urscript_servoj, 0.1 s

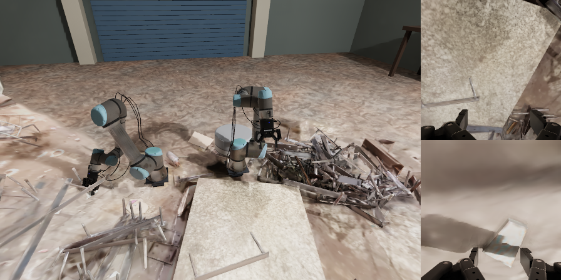R joints -31 -61 138 -168 -55 -88, 39 -793 10, 48 -30 -82, 54 84 1, 63. L joints 71 -127 113 -104 -81 -15, 377 360 486, 48 0 -88, 2 100 1, 88. Camera 1375 -144 1206, -84 15 -53, 17 98 0
servoj([-0.5370, -1.0675, 2.4095, -2.9274, -0.9627, -1.5319]) # right
rq_move(71) # right
servoj([1.2459, -2.2102, 1.9658, -1.8101, -1.4158, -0.2682]) # left
rq_move(0) # left

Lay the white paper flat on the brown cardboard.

servoj([-0.5370, -1.0577, 2.4092, -2.9369, -0.9627, -1.5333]) # right
